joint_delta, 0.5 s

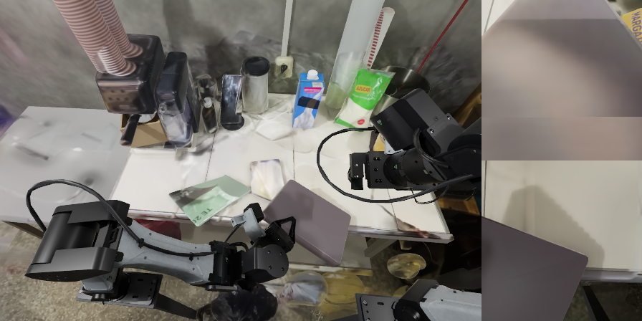R joints 40 73 89 -85 16 34, 219 -235 425, 45 2 -89, 5 -100 1, 98. L joints -84 105 51 24 -46 -94, 165 -72 263, 78 -52 -35, 9 -46 88, 29. Camera -77 -1 868, 58 9 -81, 9 -99 -4

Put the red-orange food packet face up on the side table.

L544279430356589574471
